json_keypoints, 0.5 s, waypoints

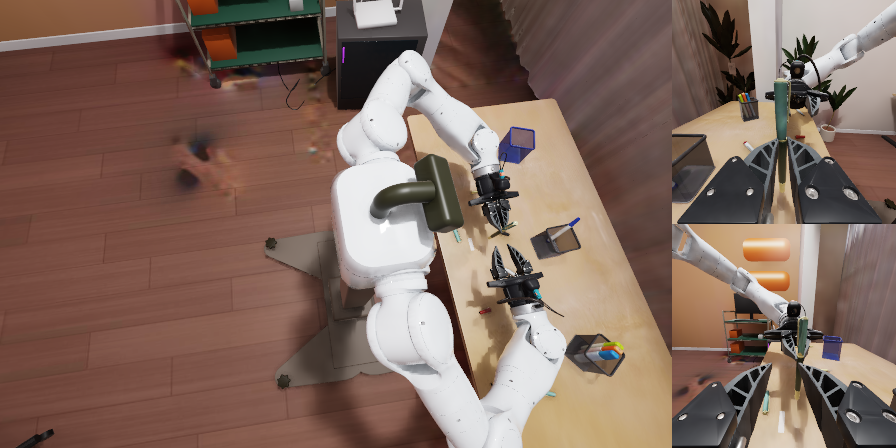R 366 -23 163, -4 100 -5, 100 4 1, 33. L 389 45 150, 7 -98 -19, -100 -8 2, 11. Camera -130 -199 1060, 4 33 -94, 99 -13 0
{"right": {"points": [371.3, -142.9, 169.3, 339.7, -24.3, 162.6, 392.8, -22.1, 163.3]}, "left": {"points": [380.7, 162.7, 173.2, 374.0, 44.1, 150.3, 404.8, 46.4, 149.8]}}

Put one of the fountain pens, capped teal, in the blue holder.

{"right": {"points": [381.2, -108.2, 194.8, 336.7, -13.2, 128.1, 391.5, 8.9, 154.3]}, "left": {"points": [437.9, 266.7, 198.5, 462.9, 153.0, 167.6, 481.9, 159.1, 167.3]}}
